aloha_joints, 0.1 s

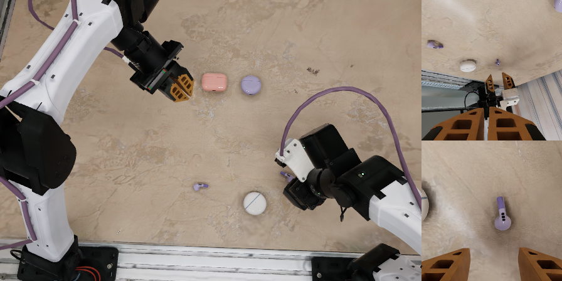R joints 33 68 36 -43 -4 -14, 179 -174 44, 17 19 -97, 74 -68 -1, 37. L joints -20 120 114 -92 42 -66, 315 71 182, -32 -59 -74, 77 -62 16, 0. Camera 18 16 802, 31 0 -95, 4 -100 1
[-0.343, 2.090, 1.995, -1.610, 0.738, -1.145, 0.00, 0.578, 1.189, 0.625, -0.753, -0.078, -0.249, 0.39]

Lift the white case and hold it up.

[-0.344, 2.090, 1.992, -1.644, 0.733, -1.147, 0.00, 0.566, 1.162, 0.634, -0.714, -0.094, -0.266, 0.38]
